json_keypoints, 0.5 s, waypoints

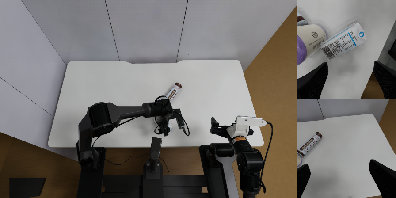R 109 -314 263, 83 -1 -56, -5 -100 -6, 100. L 153 -44 119, 7 3 -100, -98 -20 -7, 78. Camera -151 12 992, 45 1 -89, -1 -100 -1
{"right": {"points": [9.5, -313.2, 330.5, 111.8, -254.5, 266.7, 106.0, -374.0, 259.9]}, "left": {"points": [145.1, -47.8, 238.3, 105.0, -53.6, 115.2, 201.0, -34.1, 122.1]}}

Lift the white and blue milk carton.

{"left": {"points": [151.6, -81.3, 226.3, 118.7, -47.5, 105.6, 198.4, -104.3, 107.7]}}
